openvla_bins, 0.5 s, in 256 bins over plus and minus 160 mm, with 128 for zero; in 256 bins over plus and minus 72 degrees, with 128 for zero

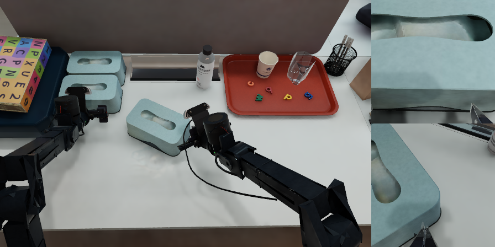R 27 16 870, -40 -28 87, 88 -40 27, 0. L -338 -52 977, -4 -37 93, 100 -1 4, 87. Camera 851, 2 -54 -84

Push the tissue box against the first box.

128 128 128 128 128 128 0 127 102 145 128 128 128 254
